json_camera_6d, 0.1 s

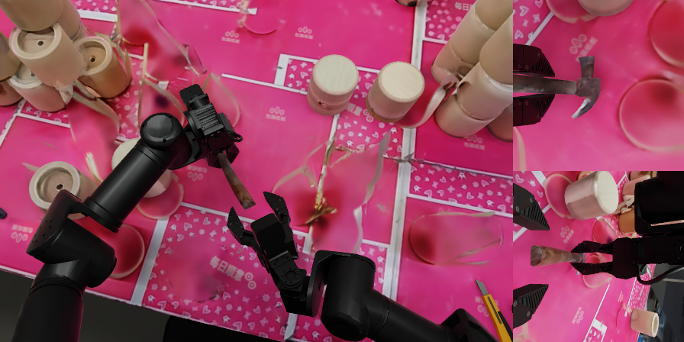R -15 74 862, -36 -51 78, 89 -43 14, 75. L -85 -29 991, 3 38 92, 90 -42 14, 25. Camera 1021, 0 -31 -95
{"right": {"position": [-0.015, 0.074, 0.862], "rotation": [-0.263, -0.750, -0.607, 0.894, -0.426, 0.139], "gripper": 0.075}, "left": {"position": [-0.085, -0.029, 0.991], "rotation": [-0.442, -0.824, 0.354, 0.897, -0.420, 0.141], "gripper": 0.025}}

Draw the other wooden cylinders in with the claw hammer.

{"right": {"position": [-0.020, 0.071, 0.874], "rotation": [-0.263, -0.750, -0.607, 0.894, -0.426, 0.139], "gripper": 0.066}, "left": {"position": [-0.086, -0.029, 0.991], "rotation": [-0.441, -0.824, 0.354, 0.897, -0.419, 0.141], "gripper": 0.000}}
